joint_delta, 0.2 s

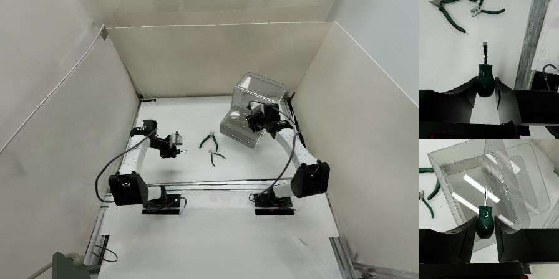R joints 10 80 67 -28 -14 -22, 378 -207 202, 69 37 -63, 57 -81 15, 34. L joints 2 75 64 -73 42 81, 224 230 164, 12 -66 -74, -99 -17 0, 34. Camera -182 20 954, 52 2 -85, 0 -100 -2

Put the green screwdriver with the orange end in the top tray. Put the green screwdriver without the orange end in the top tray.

R493539445590482469466 L492497498513499482466
